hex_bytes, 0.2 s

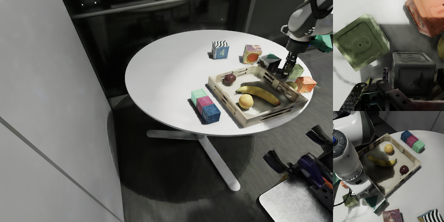R 521 498 689, 0 100 -2, -49 -2 -87, 71. Camera 547, -5 72 69, 100 7 0

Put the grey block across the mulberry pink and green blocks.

81E8398668008008002FE
